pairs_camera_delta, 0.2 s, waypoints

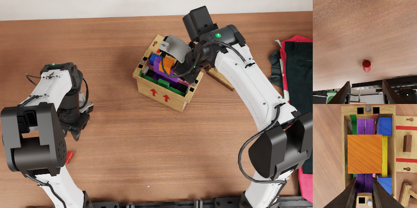R 65 -99 787, -36 16 92, 48 -82 32, 18. L -275 103 849, -17 75 64, 95 30 -11, 40. Camera 896, 0 -36 -93

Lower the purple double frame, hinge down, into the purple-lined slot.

R: position x=+1 y=+6 z=+18 rotation rx=+0.0 ry=+0.8 rz=-1.4 grip=-18 | L: position x=-8 y=+21 z=+4 rotation rx=-3.6 ry=-1.6 rz=+0.6 grip=-1
